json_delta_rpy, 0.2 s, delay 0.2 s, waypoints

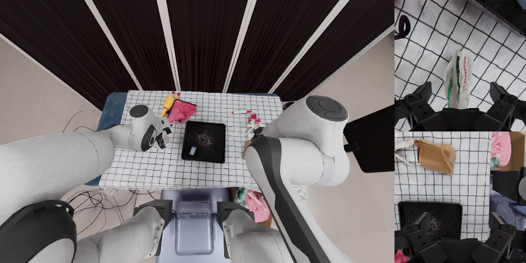R 330 -254 323, -1 -1 -100, -100 3 1, 85. L 440 212 107, -2 0 -100, -89 -46 2, 85. Camera 194 -15 852, 38 1 -92, 3 -100 0

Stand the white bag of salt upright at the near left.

{"left": {"position": {"x": 0.0, "y": 3.3, "z": -0.1}, "rotation": {"roll": 0.2, "pitch": -1.1, "yaw": 0.2}}}
